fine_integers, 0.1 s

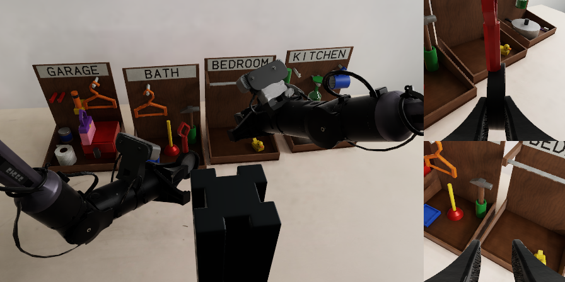R 375 -113 204, 77 39 -51, 50 -86 10, 26. L 311 26 125, 70 -65 -30, -64 -75 15, 12. Camera -132 -8 579, 76 -5 -65, -7 -100 0
37485,-11288,20399,-24785,-7424,-14483,2591,31067,2646,12503,20909,-6433,14392,1247

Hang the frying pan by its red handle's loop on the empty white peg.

33552,-6608,18882,-22201,-7803,-14451,2536,31067,2646,12504,20909,-6434,14392,0
